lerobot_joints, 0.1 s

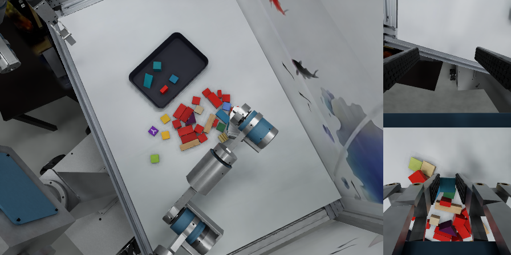R joints 156 -94 -90 -44 -3 102 61, 607 -253 65, 12 -2 -99, -85 -52 -10, 29. L joints -123 -80 110 -116 -33 141 -36, 412 390 159, -1 -1 -100, -5 -100 1, 92. Camera 379 -265 1096, 11 12 -99, 70 -71 0
{"right_j1.pos": 155.9, "right_j2.pos": -94.1, "right_j3.pos": -90.0, "right_j4.pos": -43.5, "right_j5.pos": -3.2, "right_j6.pos": 102.3, "right_j7.pos": 61.3, "right_grip.pos": 31, "left_j1.pos": -122.7, "left_j2.pos": -79.6, "left_j3.pos": 110.1, "left_j4.pos": -116.5, "left_j5.pos": -33.0, "left_j6.pos": 140.8, "left_j7.pos": -36.2, "left_grip.pos": 99}

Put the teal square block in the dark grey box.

{"right_j1.pos": 156.6, "right_j2.pos": -94.1, "right_j3.pos": -89.9, "right_j4.pos": -44.7, "right_j5.pos": -3.1, "right_j6.pos": 103.9, "right_j7.pos": 60.9, "right_grip.pos": 0, "left_j1.pos": -123.1, "left_j2.pos": -79.7, "left_j3.pos": 110.1, "left_j4.pos": -116.1, "left_j5.pos": -33.1, "left_j6.pos": 140.8, "left_j7.pos": -36.2, "left_grip.pos": 99}
